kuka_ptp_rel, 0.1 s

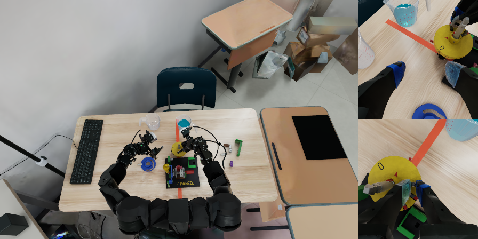R joints 38 6 -31 47 25 18 -45, 411 -34 91, 41 38 -83, 57 -81 -10, 6. L joints -47 -37 69 52 -44 -37 2, 403 103 135, 46 -68 -58, -83 -56 0, 55. Camera -87 -10 1242, 50 0 -87, -3 -100 -2

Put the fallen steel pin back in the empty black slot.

R: PTP_REL {A1 -0.01, A2 -0.13, A3 -0.03, A4 -0.16, A5 -0.08, A6 -0.04, A7 0.13}
R: GRIP(0.0)
L: GRIP(55.6)
